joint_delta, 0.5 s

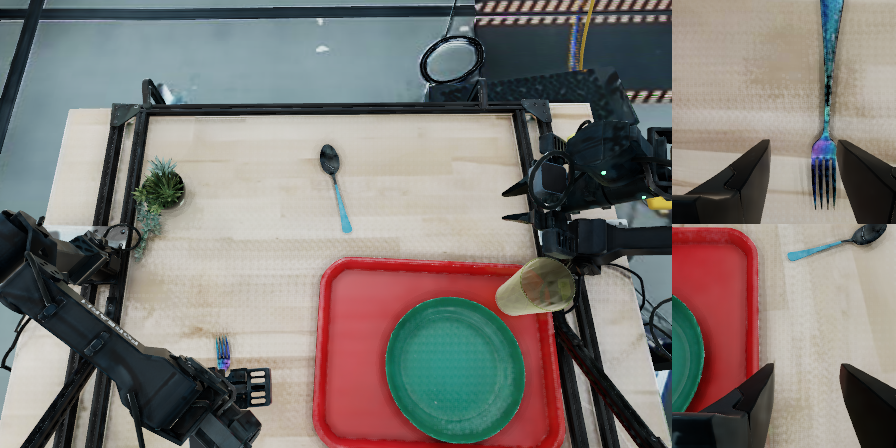R joints -13 42 55 -68 -1 -8, 40 -280 226, 12 59 -80, 99 -12 6, 36. L joints -41 107 82 -62 -2 46, -227 185 90, -1 -4 -100, -6 100 -4, 36. Camera -211 3 859, 33 -1 -94, -2 -100 0

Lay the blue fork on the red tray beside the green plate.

R500500500500500500501 L487479476478511480499
